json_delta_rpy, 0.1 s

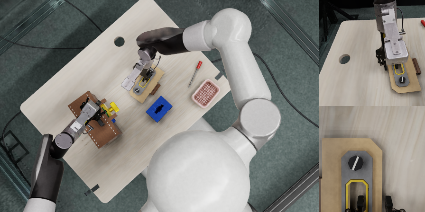R 402 -108 28, -6 33 -94, 98 21 1, 32. L 409 100 194, 21 -69 -69, -98 -16 -14, 0. Camera 182 -22 1421, 5 -4 -100, -67 -74 0

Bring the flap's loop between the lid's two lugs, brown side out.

{"right": {"position": {"x": -0.3, "y": 0.8, "z": -2.6}}}
